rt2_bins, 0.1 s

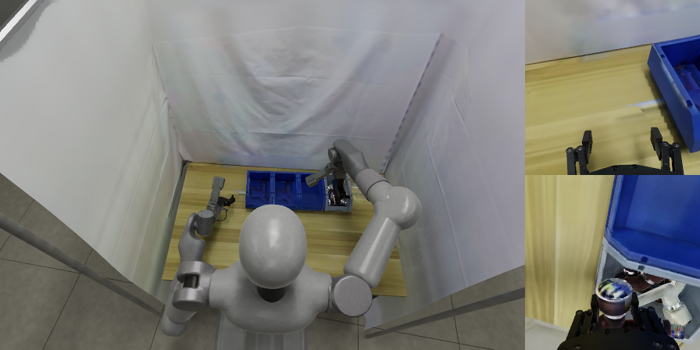R 493 -292 116, -15 -16 -97, 94 26 -19, 37. L 458 218 89, 80 -12 -58, -15 -99 0, 70. Camera -190 33 1282, 55 1 -84, 7 -100 3

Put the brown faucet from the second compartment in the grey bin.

0 128 127 126 128 128 128 171 128 128 128 128 128 128 0
